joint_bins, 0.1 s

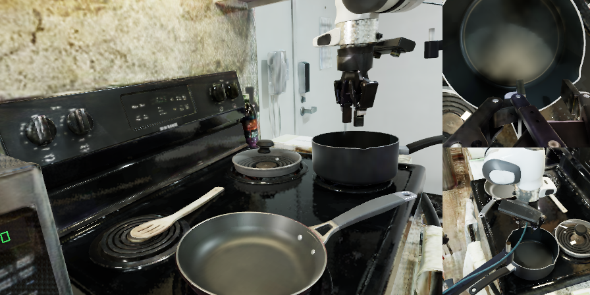R joints -29 -3 8 -125 2 123 -67, 494 -181 214, 0 0 -100, -72 70 0, 45. Camera 301 557 364, 61 -75 -26, -79 -61 -9

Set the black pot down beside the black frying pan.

129 122 126 123 127 127 121 117
